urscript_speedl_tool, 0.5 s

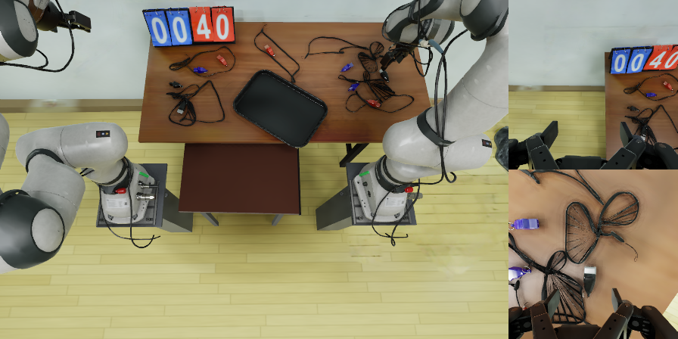R 570 971 758, 0 100 0, 88 0 48, 77. L -505 649 619, -2 88 47, 100 1 1, 89. Camera 1048, 1 95 30, 100 -1 0

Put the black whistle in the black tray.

speedl(in_tool([0.002, 0.003, 0.072, 0.01, 0.01, 0.14]), a=5) # right
rq_move(134) # right
speedl(in_tool([0.000, 0.000, 0.000, 0.00, 0.00, 0.00]), a=5) # left
rq_move(0) # left
